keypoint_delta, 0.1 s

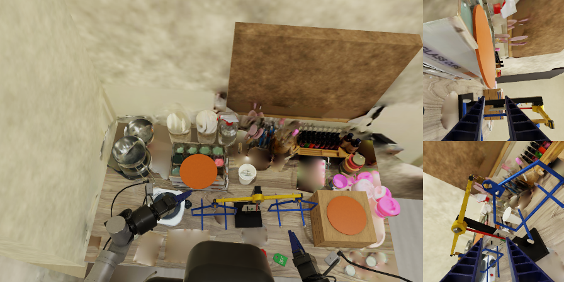R 298 1075 232, -21 11 97, 50 87 1, 36. L -56 1141 396, 80 8 60, 16 -99 -7, 32. Camera 1301, 2 88 48, 100 -2 0

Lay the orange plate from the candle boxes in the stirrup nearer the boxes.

R500500500498497500502504500 L503509500491495507499487504
